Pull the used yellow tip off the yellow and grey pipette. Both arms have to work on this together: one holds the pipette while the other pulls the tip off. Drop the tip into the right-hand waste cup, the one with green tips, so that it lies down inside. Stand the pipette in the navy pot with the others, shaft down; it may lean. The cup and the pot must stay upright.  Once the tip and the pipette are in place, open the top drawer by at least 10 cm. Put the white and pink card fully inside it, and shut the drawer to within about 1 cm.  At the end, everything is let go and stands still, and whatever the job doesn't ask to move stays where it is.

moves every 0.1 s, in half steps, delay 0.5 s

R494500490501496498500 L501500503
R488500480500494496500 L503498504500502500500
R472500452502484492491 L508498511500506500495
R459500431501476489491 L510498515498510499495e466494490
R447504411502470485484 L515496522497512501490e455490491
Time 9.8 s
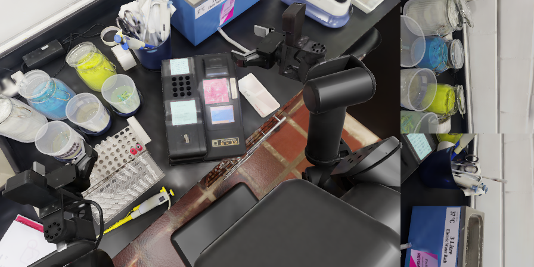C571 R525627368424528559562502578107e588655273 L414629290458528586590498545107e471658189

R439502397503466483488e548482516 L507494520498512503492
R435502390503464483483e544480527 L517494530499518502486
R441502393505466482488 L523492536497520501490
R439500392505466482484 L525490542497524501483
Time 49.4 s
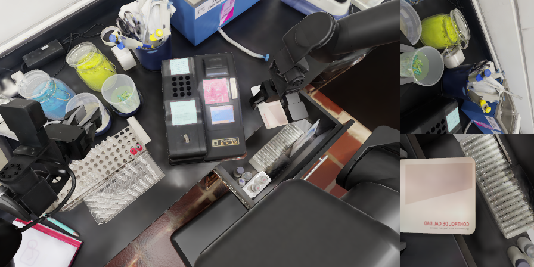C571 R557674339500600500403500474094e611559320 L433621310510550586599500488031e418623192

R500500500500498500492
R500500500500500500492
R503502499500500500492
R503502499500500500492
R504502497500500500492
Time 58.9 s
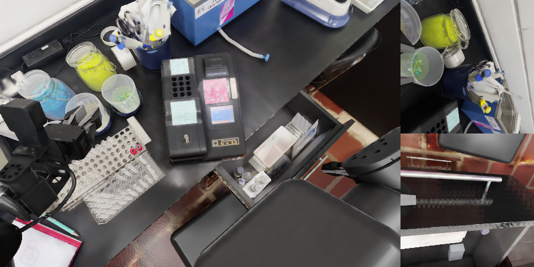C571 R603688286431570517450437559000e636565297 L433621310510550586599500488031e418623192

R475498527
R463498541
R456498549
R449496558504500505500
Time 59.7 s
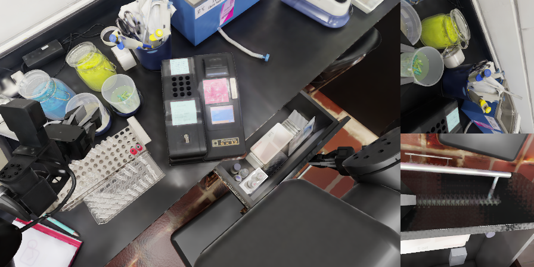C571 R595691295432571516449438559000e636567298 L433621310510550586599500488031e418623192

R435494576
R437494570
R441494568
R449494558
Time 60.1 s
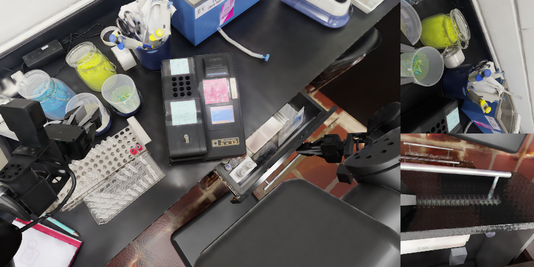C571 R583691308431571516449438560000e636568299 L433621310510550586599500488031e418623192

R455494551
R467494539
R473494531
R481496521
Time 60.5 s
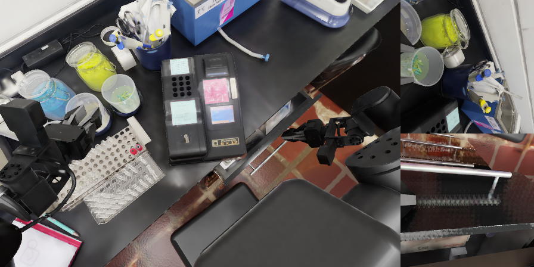C571 R573691321431571516449437559000e636572300 L433621310510550586599500488031e418623192

R486496517
R489496512
R492496509
R493496508
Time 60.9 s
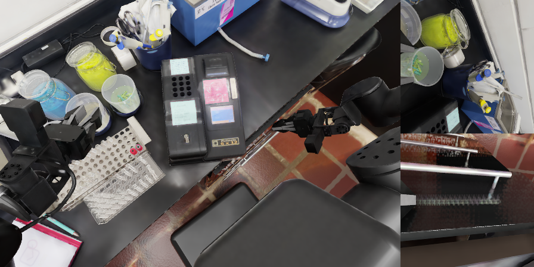C571 R568690327431570516450437559000e635574301 L433621310510550586599500488031e418623192

R493496508
R493496508
R493496508
R494496506
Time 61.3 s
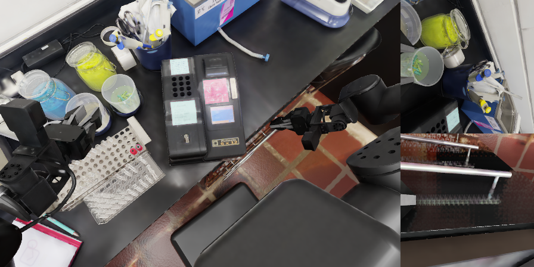C571 R567690327431570516450437559000e635575302 L433621310510550586599500488031e418623192

R498498503
hold
R497500505
R494500506
R493500508
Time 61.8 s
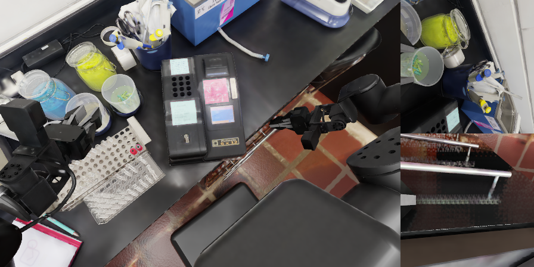C571 R566690328430570517450436558000e635575302 L433621310510550586599500488031e418623192

R493500508
R493500508
R491498511
R489496515
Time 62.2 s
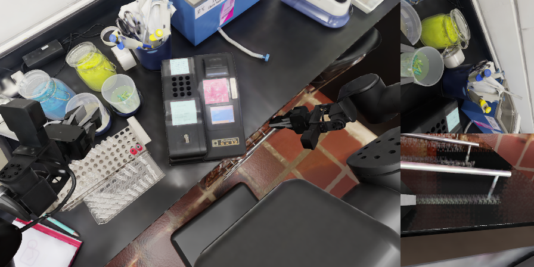C571 R565690329430569517450436558000e635575302 L433621310510550586599500488031e418623192

R500500500500500500500
hold
hold
hold
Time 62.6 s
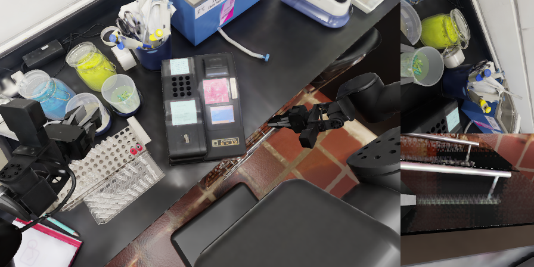C571 R565691329431570516449437559000e635576302 L433621310510550586599500488031e418623192

R507496492500500500514
R514492483500500500507
R530482467498500499525
R544476451499500497521
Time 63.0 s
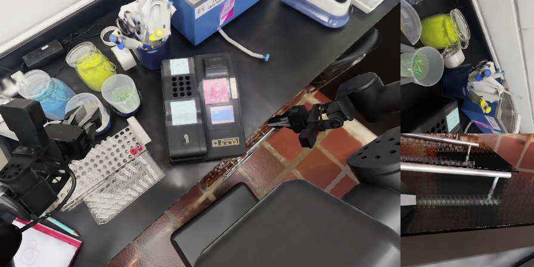C571 R565691329431570516449437559000e635575302 L433621310510550586599500488031e418623192

R547474446497500496539
R541476447495500497528
R531484460497500498525
R523492472497500498513
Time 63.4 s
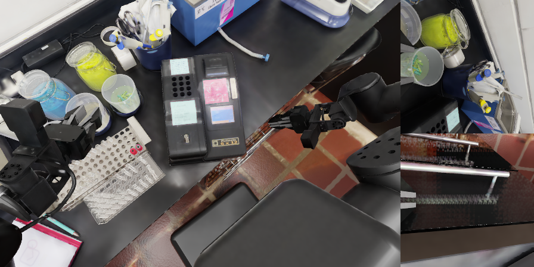C571 R567688327430569517450436558013e635572301 L433621310510550586599500488031e418623192

R513498482497500498507
R507502488
R506504490
R508504491
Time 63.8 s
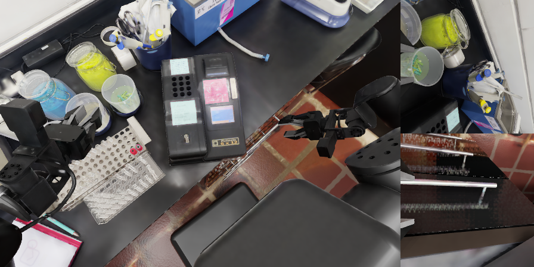C571 R574682319430569517450436558056e635564298 L433621310510550586599500488031e418623192

R508504491
R504502493
R502500497
hold
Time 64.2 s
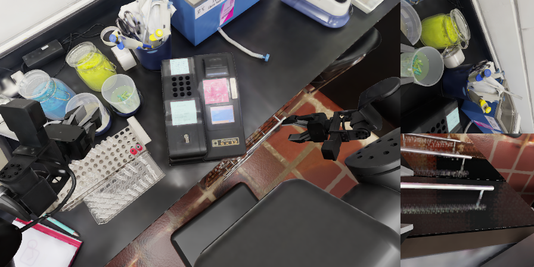C571 R575681318430570517450436559060e635563298 L433621310510550586599500488031e418623192

hold
hold
hold
hold
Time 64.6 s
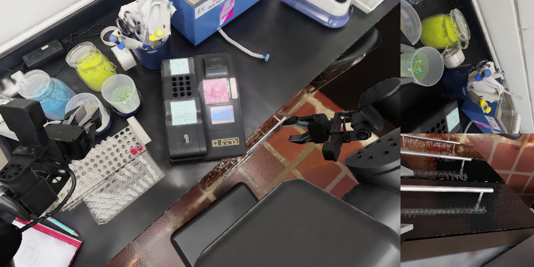C571 R575682317431570516450437559060e635562298 L433621310510550586599500488031e418623192

hold
hold
hold
hold
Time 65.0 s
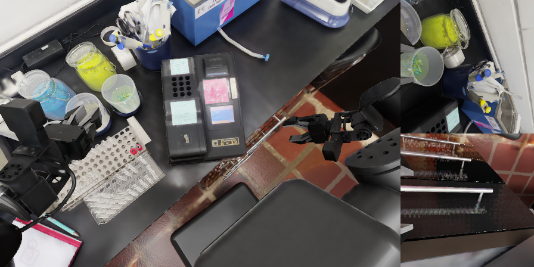C571 R575682317431570516450437559060e635562298 L433621310510550586599500488031e418623192

hold
hold
hold
hold
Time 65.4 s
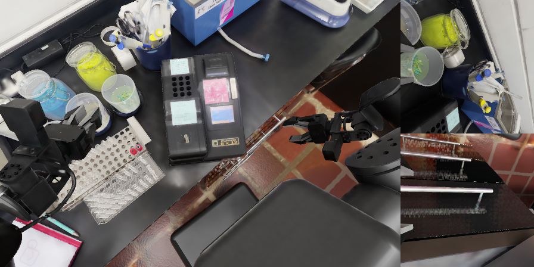C571 R575682317431570516450437559060e635562298 L433621310510550586599500488031e418623192

done
